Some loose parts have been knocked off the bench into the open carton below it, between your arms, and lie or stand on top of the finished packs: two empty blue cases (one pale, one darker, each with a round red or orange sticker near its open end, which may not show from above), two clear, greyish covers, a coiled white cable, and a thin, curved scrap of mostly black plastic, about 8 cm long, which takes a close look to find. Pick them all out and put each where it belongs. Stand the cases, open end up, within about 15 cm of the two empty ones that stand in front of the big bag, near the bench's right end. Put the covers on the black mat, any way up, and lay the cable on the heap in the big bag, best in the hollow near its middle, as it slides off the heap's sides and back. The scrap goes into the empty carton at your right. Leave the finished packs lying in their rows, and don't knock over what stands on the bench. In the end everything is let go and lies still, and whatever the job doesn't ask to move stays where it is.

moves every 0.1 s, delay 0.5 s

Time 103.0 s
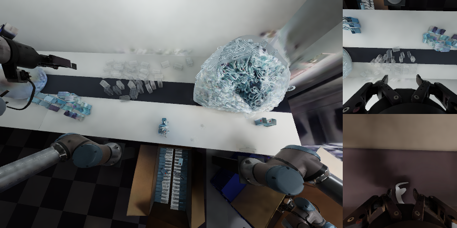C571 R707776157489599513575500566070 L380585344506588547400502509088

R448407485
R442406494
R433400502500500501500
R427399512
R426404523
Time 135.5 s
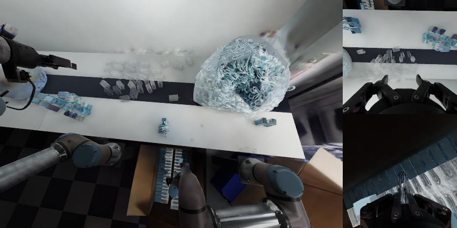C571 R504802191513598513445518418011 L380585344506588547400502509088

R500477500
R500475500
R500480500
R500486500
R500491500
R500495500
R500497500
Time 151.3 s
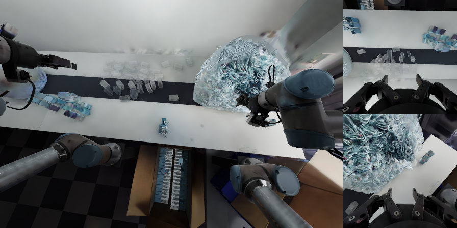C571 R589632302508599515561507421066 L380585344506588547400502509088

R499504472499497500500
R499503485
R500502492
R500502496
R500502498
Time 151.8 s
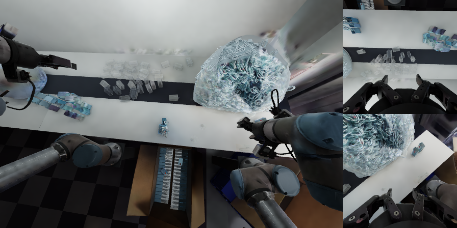C571 R586630276507599514568506427066 L380585344506588547400502509088

hold
hold
hold
hold
hold
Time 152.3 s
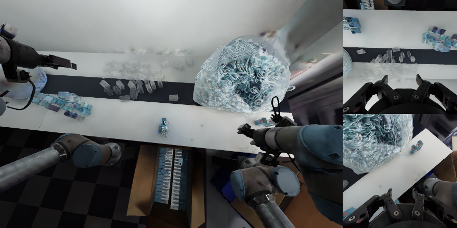C571 R585631270507599514570505429066 L380585344506588547400502509088

hold
R498500502
R493502506500497500500
R485506511500494500500
R474511517500490500500
R461518522500486499500
R447527524500483499500
R432536523500479499500
R417547518499476499500
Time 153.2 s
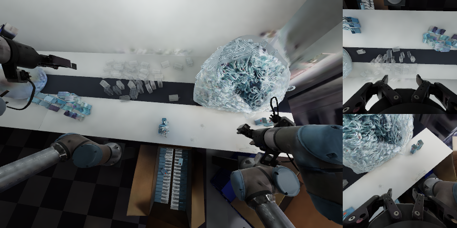C571 R585632270507599514571505429066 L380585344506588547400502509088

R404558508499473499500
R393570494499471498500
R415557490500477499500
R411566475500476499500
R409575458500474499500
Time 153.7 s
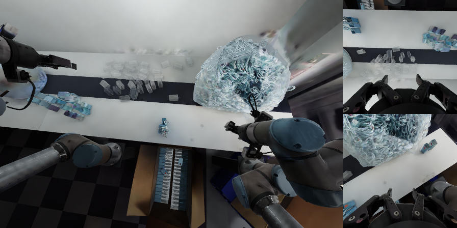C571 R572637277505599514580504441066 L380585344506588547400502509088

R428562462500479499500
R424574446500477498500
R426584429500475498500
R443569439500480499500
R444579422500477499500
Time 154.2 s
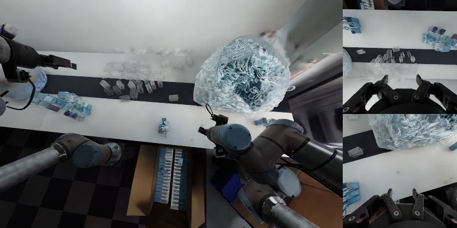C571 R544655276502599515593503464066 L380585344506588547400502509088

R452587409500476499500
R464570424500481499500
R471578412501479499500
R481581405501478499500
R488564424501483499500
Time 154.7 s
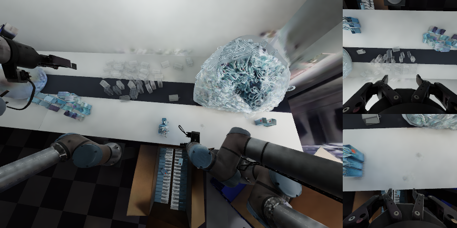C571 R522677260500599515599502488066 L380585344506588547400502509088

R496568418501482499500
R505568418501482499500
R511568417501481499500
R516564422501482499500
R518554434500485499500
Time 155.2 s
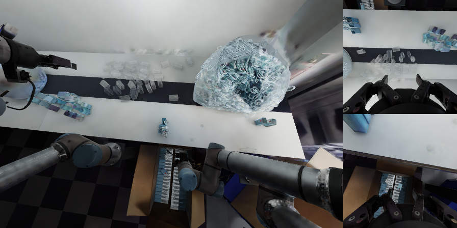C571 R511701235498599515599501510066 L380585344506588547400502509088

R516540451500489500500
R511526469500493500500
R507515482500496500500
R504508491
R502504495
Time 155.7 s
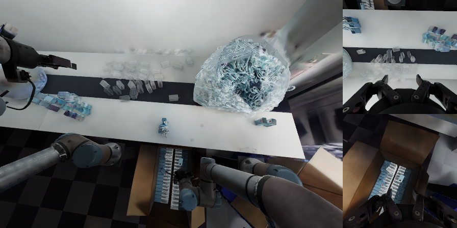C571 R512721210496599515596499529066 L380585344506588547400502509088

R501502498
hold
hold
hold
hold
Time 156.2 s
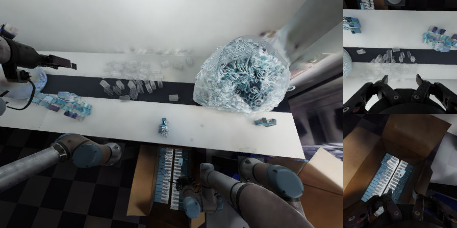C571 R515729201495599515593499536066 L380585344506588547400502509088

R495502500
R483510500501498501500
R466523500502495502500
R446539499503491503500
R429558498505488504500
R416576497506485505500
R410593495507483506500
R430576496506487505500
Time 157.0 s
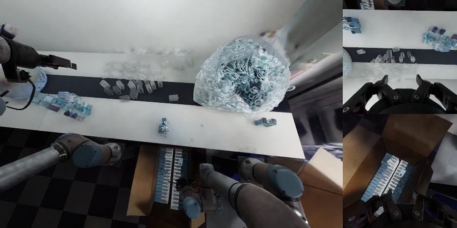C571 R514730200495599515593499537066 L380585344506588547400502509088

R433587495506486505500
R438595494507485505500
R440608492508484505500
R447616491508483505500
R457615491508484505500
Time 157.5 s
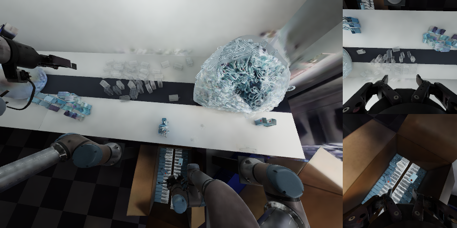C571 R494748199489598519588501548066 L380585344506588547400502509088

R469606492507485505500
R479589494506488504500
R488567496505491503500
R493543497503494502500
R497525499502496501500
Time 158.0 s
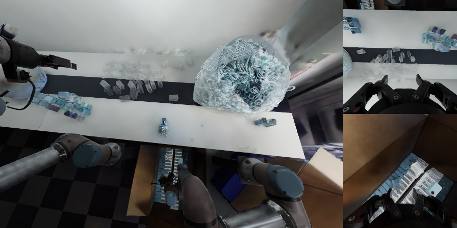C571 R475777197480595523579501561066 L380585344506588547400502509088

R498512499
R499506500
R499502500
hold
hold
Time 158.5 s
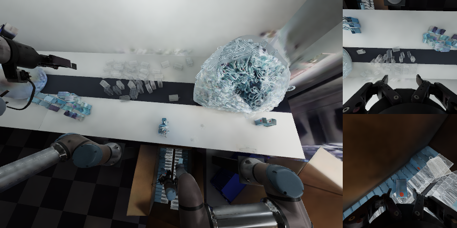C571 R468802195474593526571500570066 L380585344506588547400502509088

hold
hold
R500506500
R500511501
R500516501
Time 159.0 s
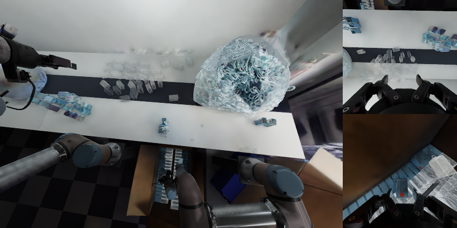C571 R468804195473593526570500571066 L380585344506588547400502509088

R500518501
R499519501
R500518501
R500515501500501500460
R500512501500501499460
R500508501500501499460
R501505501
R501503501500500500460
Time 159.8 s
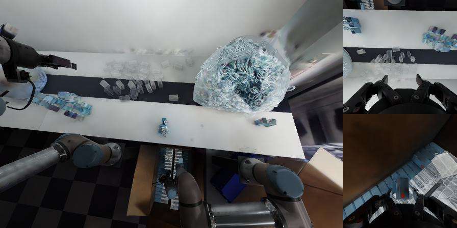C571 R468808195473593526570500571066 L380585344506588547400502509088

R501502501500500500460
R501502501500500500460
R501501501500500500460
R502495501500500500460
R502489500
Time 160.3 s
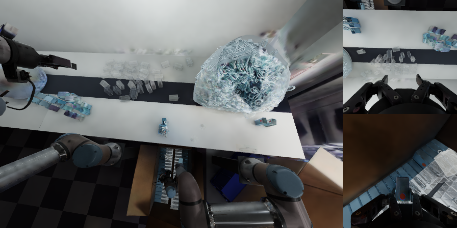C571 R468811195473593526570500571043 L380585344506588547400502509088

R502483500
R500478500
R498474500
R499480500
R499485500
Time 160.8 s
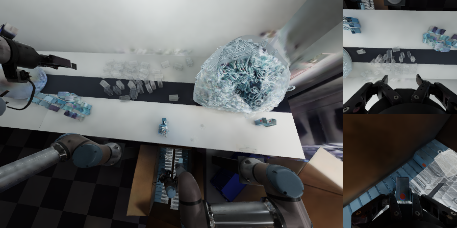C571 R467811195473593526570500571042 L380585344506588547400502509088

R499491500
R499494500
R499496500
R499497500
R499498500
